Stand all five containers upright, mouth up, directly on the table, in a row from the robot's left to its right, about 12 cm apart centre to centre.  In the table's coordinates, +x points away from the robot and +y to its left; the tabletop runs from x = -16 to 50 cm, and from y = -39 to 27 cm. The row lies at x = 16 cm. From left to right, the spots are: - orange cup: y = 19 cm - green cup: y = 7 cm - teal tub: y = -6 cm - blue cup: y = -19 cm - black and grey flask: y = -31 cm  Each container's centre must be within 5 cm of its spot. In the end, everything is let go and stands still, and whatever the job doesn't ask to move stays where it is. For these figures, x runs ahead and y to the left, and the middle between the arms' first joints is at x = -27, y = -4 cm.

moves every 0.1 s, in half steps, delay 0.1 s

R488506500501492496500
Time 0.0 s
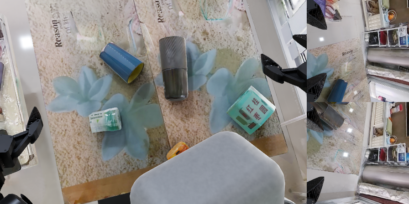C580 R572723328456558569586505551093e592713212 L417723290506556582600498495092e452713176

R476514501501484492500
R456528500500466486500
R443536500501452480500
R441538502502446474500e597468544
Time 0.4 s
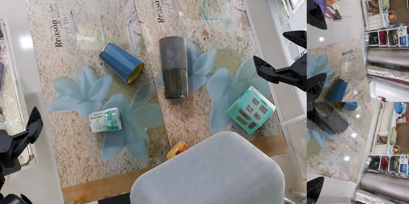C580 R564727329447561559573496569093e600711215 L417723290506556582600498495092e452713176

R439538500502444472500e595464558
R443536502504442472500
R443536502504442472500
R447536503506444473500
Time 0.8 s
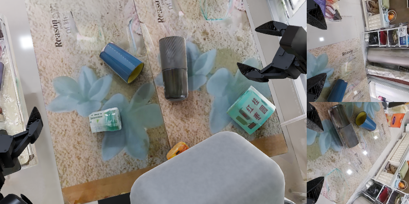C580 R552734329440571537537483591093e615704228 L417723290506556582600498495092e452713176

R447532503506444473500
R449532501506444473500
R449528503508444473500
R451530503510444473500
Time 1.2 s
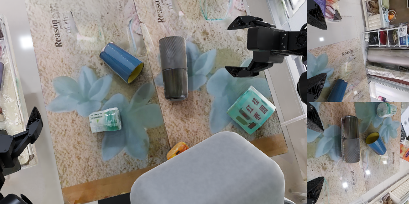C580 R541740329443580517494475597093e621698246 L417723290506556582600498495092e452713176

R451528505510442475500
R453526504510442475500
R455524506510444475500
R455522504510444475500
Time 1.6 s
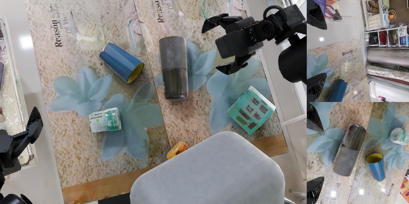C580 R531745329455589501451474583093e616694263 L417723290506556582600498495092e452713176

R455522504509444477500
R457520506509442479500
R459520504509442479500
R461518505507444479500
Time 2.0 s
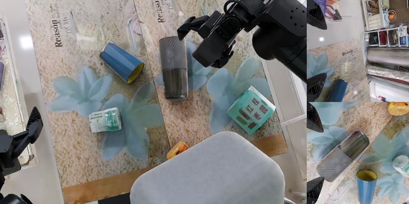C580 R522750328471595491418479553093e604691277 L417723290506556582600498495092e452713176

R461516503507442479500e428464569
R467514504505442478500e428456567
R473512502505442478500
R480512499502452482500
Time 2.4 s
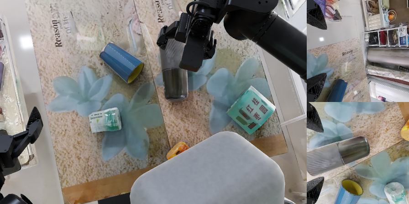C580 R515753328490599486401492512093e590685288 L417723290506556582600498495092e452713176

R484512498502460484500
R494514499502474488500e460466527
R496512499501484492500e477468521
R507508505501494494500
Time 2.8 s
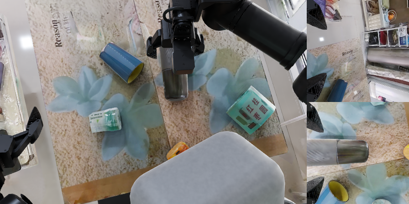C580 R513756327501599486400499491093e580680294 L417723290506556582600498495092e452713176

R504504503
hold
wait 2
R503514496
R503528494
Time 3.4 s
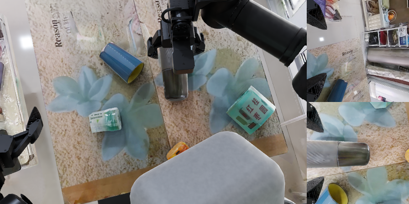C580 R513757327501599486400500491093e579680294 L417723290506556582600498495092e452713176

R505554491
R504572486500502500500
R506568485
R506556487e488508496
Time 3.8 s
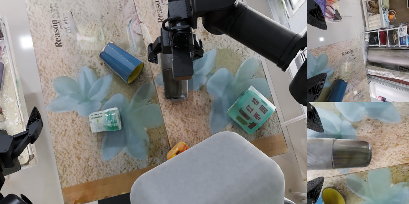C580 R513768325501599487400500492093e578682293 L417723290506556582600498495092e452713176

R503536492e488502500
R504522499
R500510500500500500460
R500506498498500500460
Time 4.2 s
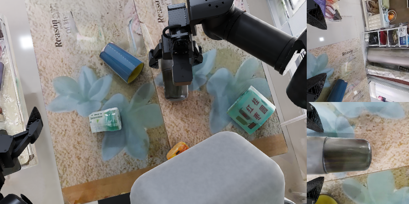C580 R514773324501599486400500492088e577683293 L417723290506556582600498495092e452713176

R502504498500500498460
R502502500500500498460
R500502498500498500460
R502502498500500500460
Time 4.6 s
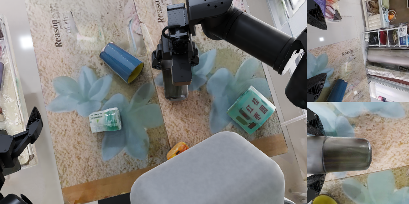C580 R513774324501599486400500492075e576683293 L417723290506556582600498495092e452713176

hold
hold
hold
R506490503502498500490
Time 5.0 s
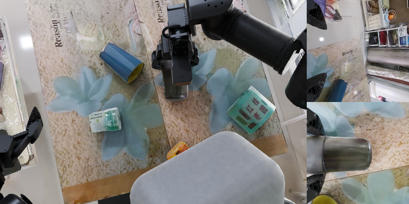C580 R513774324501599486400500492075e578683293 L417723290506556582600498495092e452713176

R507476507504498501490
R522456529516496502490
R534442547527494506490
R559436569545492510490
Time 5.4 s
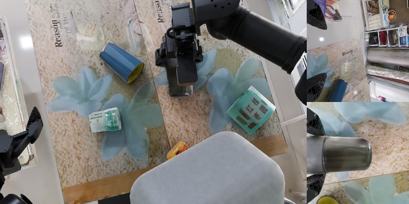C580 R519767329501600497401500490075e588681291 L417723290506556582600498495092e452713176

R568436578554488516490
R573444569556484520490
R568450562556482522490
R566458546553480524490
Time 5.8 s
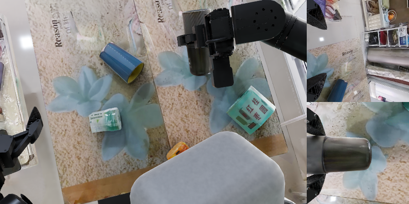C580 R533756345486592536403493478075e612675283 L417723290506556582600498495092e452713176

R562464537551480525490
R558472520549476525490
R551478511547474525490
R547488494541474522490
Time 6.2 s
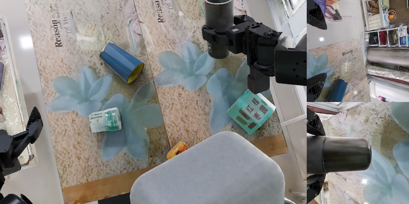C580 R544748353461567563410487458075e632669269 L417723290506556582600498495092e452713176

R540496485540474520490
R536502477538474517490
R534508472534474515490
R527512463533474513490
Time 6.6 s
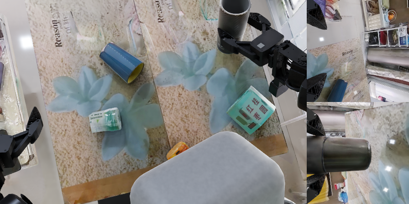C580 R550745350439540568423489437075e638667259 L417723290506556582600498495092e452713176

R522514461535476513490
R510522457529480510490e483558477
R508532457521484507490
R504522474513490506490
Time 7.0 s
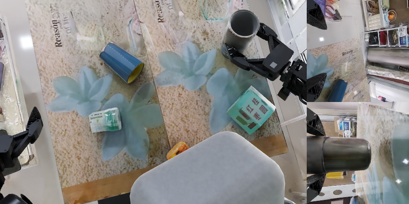C580 R552748341426520564434498425075e636675256 L417723290506556582600498495092e452713176

R503520490506496501490
R500512500
R498510502
R498506502
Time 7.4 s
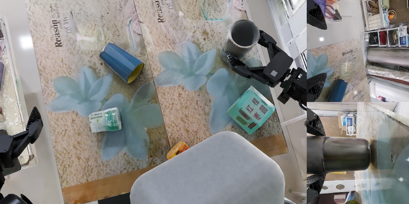C580 R552752340425519563436500423075e634680254 L417723290506556582600498495092e452713176

R500504502
hold
hold
hold
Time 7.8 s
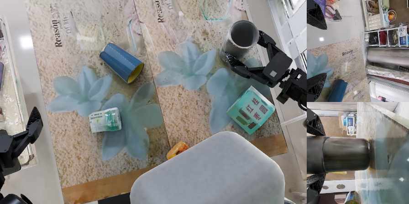C580 R552753340425518563436500423075e633681254 L417723290506556582600498495092e452713176

hold
R500500500500500500518
R502498500500500500518
R507490495500500500516
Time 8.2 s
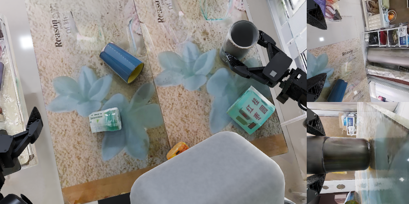C580 R552753340425518563436500423084e634680254 L417723290506556582600498495092e452713176

R511482491500500500508
R525460479
R537442469
R553422455
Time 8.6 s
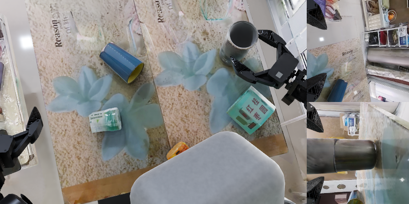C580 R557745337425517564436501424092e638672253 L417723290506556582600498495092e452713176

R556412445
R517444420493504495500
R474480395485508492500
R439506374479504491500
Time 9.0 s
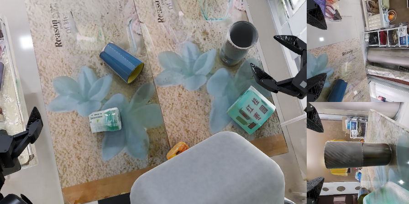C580 R562733322428522566433500426092e645655250 L417723290506556582600498495092e452713176

R438518380477504491500
R433524384475502490500
R435530384475500490500
R437532388475500492500
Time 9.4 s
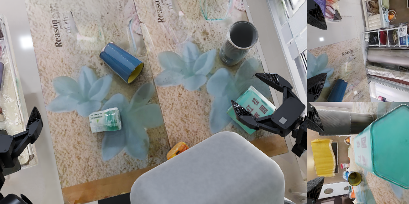C580 R550739299432539562431495428092e646651249 L417723290506556582600498495092e452713176

R437536386471498492500
R437538388469496494500
R439538390469496494500
R440544393469496494500
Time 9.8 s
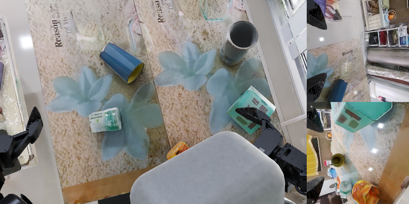C580 R538749277435556551432485429092e645656247 L417723290506556582600498495092e452713176

R438544394466494495500
R445544414470494498500
R451538433476496499500
R465530461486498500500e488544482
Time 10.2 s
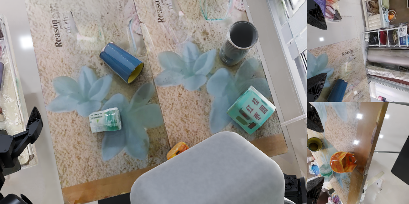C580 R527758259435568535434472431092e643667245 L417723290506556582600498495092e452713176

R476520483492498501500e490532482
R492512497
hold
hold
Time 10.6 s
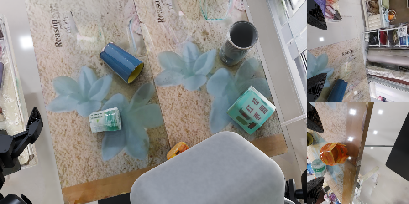C580 R525761256435569532434469431092e641672244 L417723290506556582600498495092e452713176

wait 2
R493508505500494500500
R486516510500486500500
R470532524502486500500
R457546532502486500500
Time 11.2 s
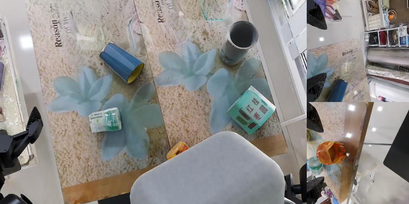C580 R522765257432569526440469427092e639675244 L417723290506556582600498495092e452713176

R454542528502492500500
R462534525
R474522513
R485516508
